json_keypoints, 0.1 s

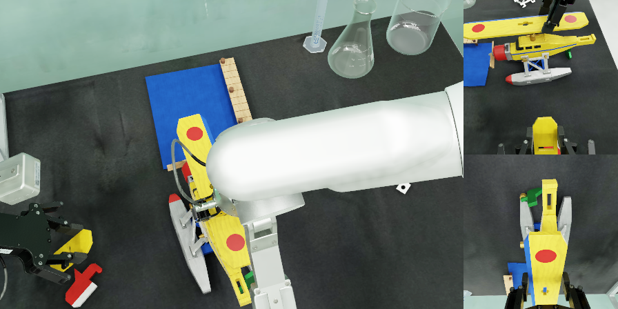R 427 -4 148, 34 6 -94, -10 99 2, 46. L 439 199 115, 1 -71 -70, -100 -1 0, 33. Camera 98 64 821, 51 -12 -85, -23 -97 0
{"right": {"points": [385.7, -11.1, 260.1, 430.3, -36.9, 146.9, 423.6, 28.4, 148.4]}, "left": {"points": [437.8, 284.5, 198.6, 412.2, 198.5, 114.6, 465.4, 198.9, 114.8]}}

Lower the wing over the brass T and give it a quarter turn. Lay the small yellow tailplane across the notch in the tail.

{"right": {"points": [381.3, -8.4, 259.0, 423.8, -12.2, 146.3, 421.3, 8.4, 146.6]}, "left": {"points": [436.6, 286.5, 197.0, 427.6, 200.4, 113.3, 447.6, 200.6, 113.3]}}
